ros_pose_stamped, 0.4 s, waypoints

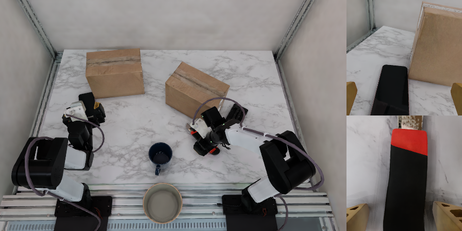R 249 -155 13, 21 21 -95, 72 -69 1, 63. L 356 332 120, 97 20 -16, 23 -96 14, 93. Camera -157 6 973, 49 -3 -87, -1 -100 3
right_pose: {position: {x: 0.2485, y: -0.1550, z: 0.0133}, orientation: {x: -0.909, y: -0.389, z: -0.141, w: 0.053}}
right_gripper: {position: 0.0627}
left_pose: {position: {x: 0.3555, y: 0.3323, z: 0.1201}, orientation: {x: -0.749, y: -0.132, z: -0.649, w: 0.021}}
left_gripper: {position: 0.0930}

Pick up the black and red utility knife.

right_gripper: {position: 0.0199}
left_pose: {position: {x: 0.3556, y: 0.3323, z: 0.1202}, orientation: {x: -0.749, y: -0.132, z: -0.649, w: 0.021}}
